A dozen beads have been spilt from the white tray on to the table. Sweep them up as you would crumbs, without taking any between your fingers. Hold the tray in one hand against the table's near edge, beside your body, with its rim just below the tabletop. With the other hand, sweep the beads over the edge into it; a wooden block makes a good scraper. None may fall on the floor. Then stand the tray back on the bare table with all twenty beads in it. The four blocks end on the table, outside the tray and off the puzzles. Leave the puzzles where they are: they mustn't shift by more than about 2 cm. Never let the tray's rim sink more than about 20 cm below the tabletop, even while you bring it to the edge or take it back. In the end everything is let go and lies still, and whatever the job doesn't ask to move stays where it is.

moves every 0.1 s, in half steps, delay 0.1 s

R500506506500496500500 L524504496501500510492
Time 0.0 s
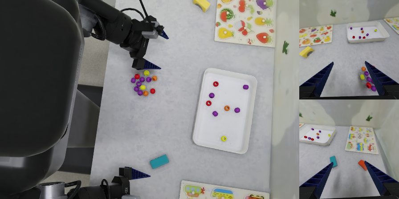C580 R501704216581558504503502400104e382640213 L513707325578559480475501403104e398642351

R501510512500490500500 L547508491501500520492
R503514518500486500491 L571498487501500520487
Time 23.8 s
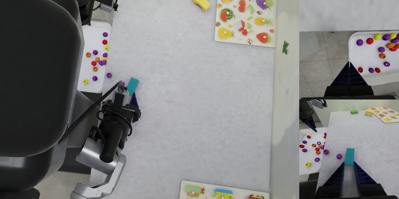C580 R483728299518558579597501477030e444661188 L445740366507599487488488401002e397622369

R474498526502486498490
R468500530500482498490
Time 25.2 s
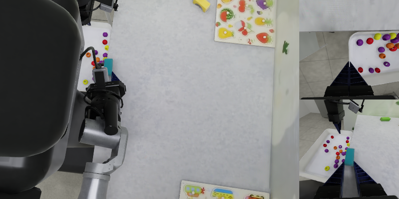C580 R465725316490558581599501512030e458662198 L445740366507599487488488401002e397622369

R504482504
hold
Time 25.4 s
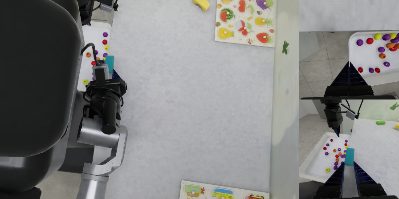C580 R466721316492558581599500510030e457663197 L445740366507599487488488401002e397622369

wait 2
R514498475500506500490
R526496450500514500490
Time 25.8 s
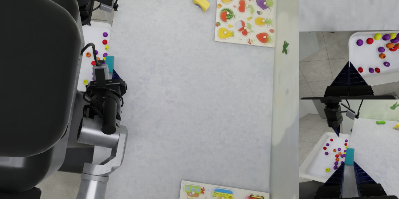C580 R466721315492558581600500510030e457662196 L445740366507599487488488401002e397622369

R534496437500518500490
R532492442502518500490
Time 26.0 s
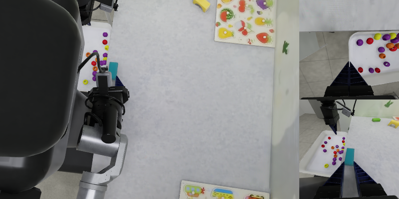C580 R469721309497558581600500504030e455660191 L445740366507599487488488401002e397622369

R534494441502516500490 L494476504
R532496444502516500490 L488452507
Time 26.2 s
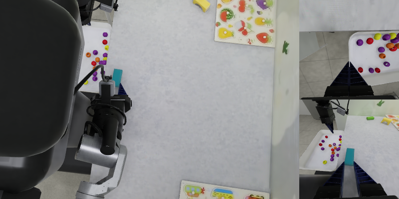C580 R474720301503558581600500496030e451657185 L445738365507599486489487401002e396620369

R530498448500516500490 L493434509
R527502452500514500490 L498428504
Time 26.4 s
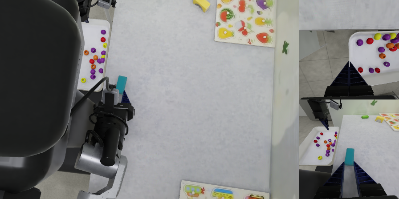C580 R476720297506558581600500492030e450656181 L444734366507599486489487401002e396616369

R521500464502512500490 L502442502
R523504458502512500490 L522460498
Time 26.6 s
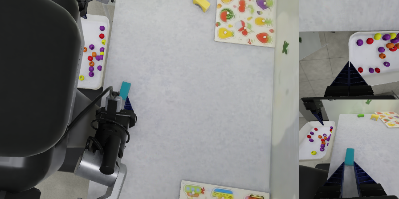C580 R479720292510558581599500487030e448654178 L444727366507599486489487401002e395611370

R528506448502516500490 L544468497
R534512437498520500490 L564480493
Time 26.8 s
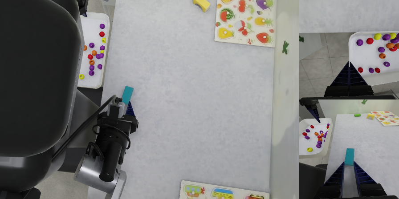C580 R481721288514557581598500482030e446652176 L446723366506599487489487401002e395609371

R532512440500520500490 L570494493
R532506440500524500490 L574500493
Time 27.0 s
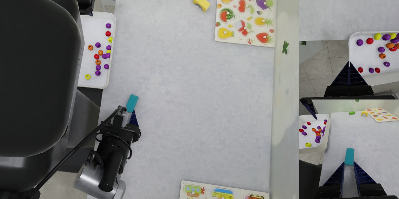C580 R485722281520558579597500475030e443649173 L452722365506599487490487401002e398612374

R529506436500530500490 L572500493
R528500440500532500490 L570500493
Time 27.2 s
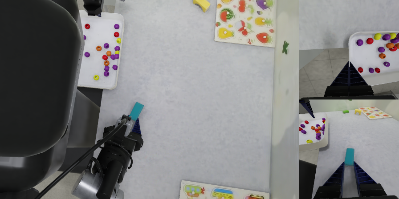C580 R489723273530558576593500464030e437647171 L461722365507599487489487401002e403618378

R528500438500532500490 L570502491
R530498438502532500490 L568502493
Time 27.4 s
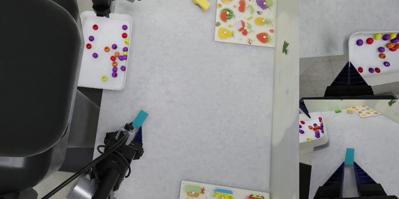C580 R492723267538558572588500453030e430646171 L468722364507599487489487401002e408623381

R527500436500532500490 L570502493
R529500436500532500490 L570502493
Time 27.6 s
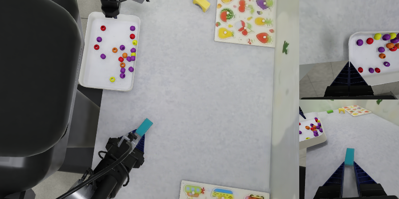C580 R494723261544558569584500446030e425645171 L474722363507599487489488401002e412626383

R530498438502532500490 L570502493
R529500436500532500490 L568502493
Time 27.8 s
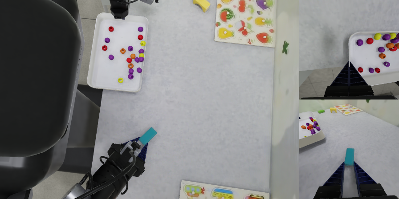C580 R497723255551558563577500437030e419645172 L481722362507599487489487401002e418630385

R528502440500530500490 L564502493
R517500463500520500490 L540500495
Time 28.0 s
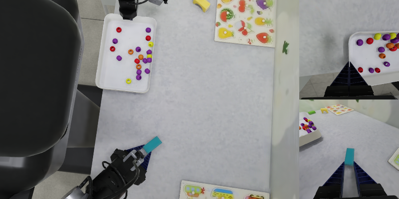C580 R500723248558558557570500428030e414645174 L487722362507599487489487401002e424633387

R516502469500516500490 L534502496
R516504469502518500490 L534504498
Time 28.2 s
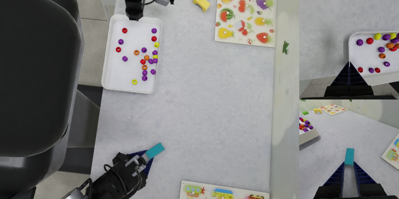C580 R501723245562558553565500424030e411645176 L491722361507599487489487401002e428635387

R514506467500516500490 L538502497
R510506473500512500490 L528502498
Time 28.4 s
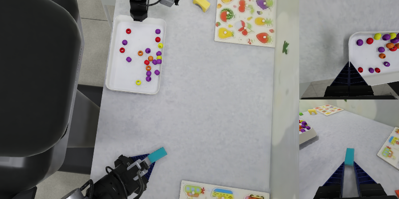C580 R503723241565558549560500420029e409645178 L495722361507599487488487401002e432637388

R509510483500508498490 L518508499
R505514492 L510514501
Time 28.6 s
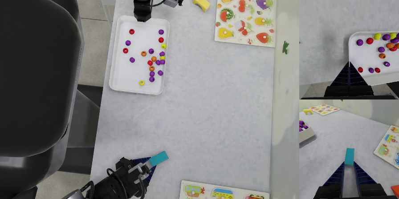C580 R504724239567558547557500418029e408646179 L497723360507599487488487401002e434638388

R502514496500504500490 L506514502
R502512498 L508512499
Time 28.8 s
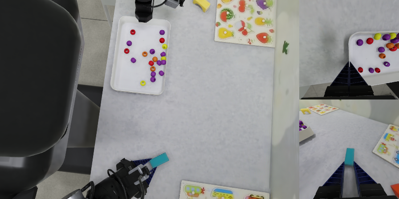C580 R504726238568558546556500417029e407646180 L498724360506599487489488401002e435639388

R504512498 L508510499
R504512498 L506510500
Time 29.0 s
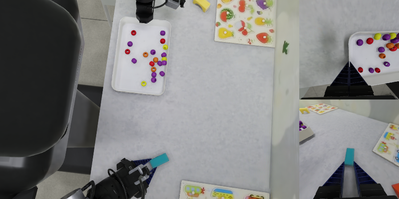C580 R504727237568558545555500417029e407647181 L499725360506599487489488401002e436640387

R504510500502502500490 L506512500
R502506500 L506508500
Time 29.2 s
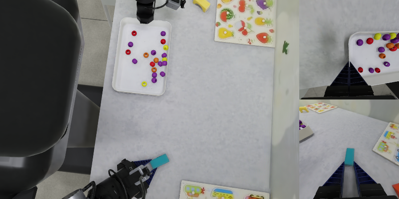C580 R504728237568558545555500417029e408647181 L499726360506599487489487401002e436640387

L504504500
hold
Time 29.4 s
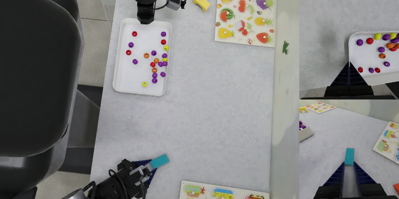C580 R504729237568558545555501416029e408647181 L499727360506599487489487401002e437641387

hold
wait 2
R500500502500500500519 L502500500500500500519
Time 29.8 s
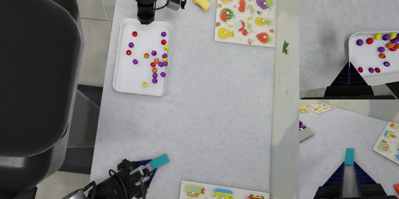C580 R504729237568558545555501416029e408647181 L500727360507599487489487401002e437641387

R500500502500500500519 L500500500500500500519
R500500500500500500516 L500500500500500500514
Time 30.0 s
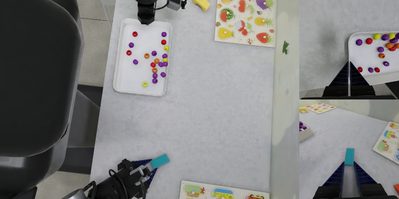C580 R505729237568558545554501416038e408648181 L500727360507599487489487401013e437641387

hold
hold
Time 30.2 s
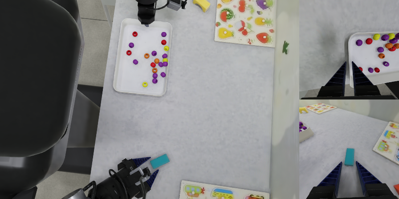C580 R505729237568557545554501416047e408648181 L500727360507599487489487401020e437641387

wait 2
R494480496 L496476504
R487458493 L495452508
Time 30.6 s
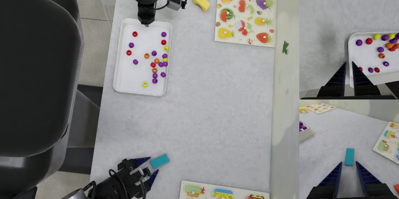C580 R504728237568558545554501416047e407647181 L500726360507599486489487401021e437640387

R481430487 L495420514
R475410484 L493398517
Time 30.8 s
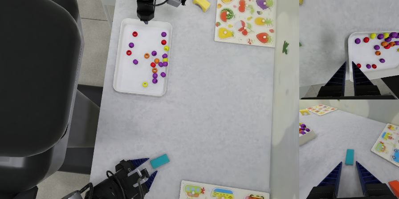C580 R503723236568558545555501416047e405644179 L499720361507599486489487402021e436637389

R485442489 L497434512
R496480498 L501480508
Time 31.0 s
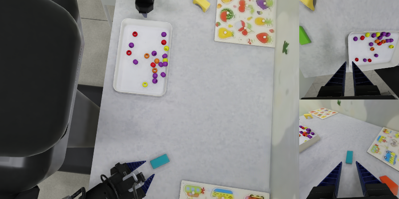C580 R501715235568558545555501416047e402639177 L499711362507599486489487402021e435633391

hold
hold
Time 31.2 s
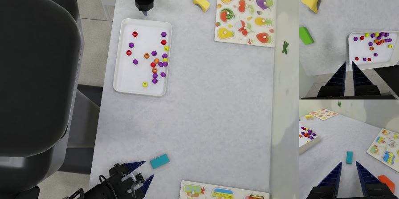C580 R500714235568557545555501416047e401638177 L499710362507599486488487402021e435632391

hold
hold
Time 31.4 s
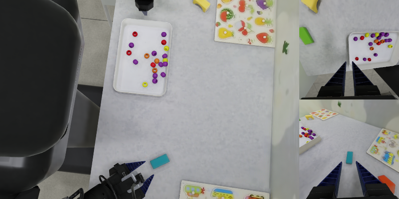C580 R500714234568557545555501416047e401638177 L499710362507599486488487402021e435632391

hold
hold
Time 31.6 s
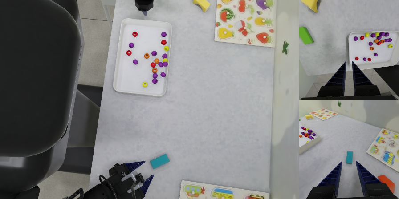C580 R500714234568558545555501416047e401638177 L499710362507599486488487401021e435632391

hold
hold
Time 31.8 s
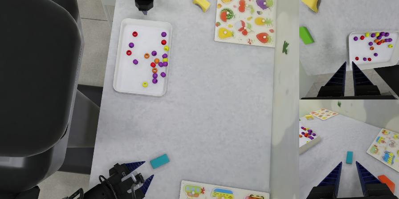C580 R500714234568558545555501416047e401638177 L499710362507599487488487401021e435632391

hold
hold
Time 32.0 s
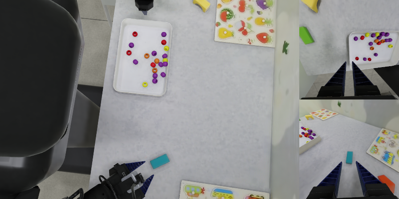C580 R500714234568558545555501416047e401638177 L499710362507599487488487401021e435632391

hold
hold
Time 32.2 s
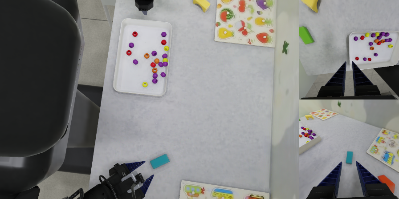C580 R500714234568558545555501416047e401638177 L499710362507599487489487401021e435632391

hold
hold
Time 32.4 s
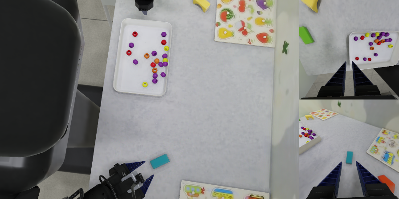C580 R500714234568558545555501416047e401638177 L499710362507599487489487401021e435632391

done
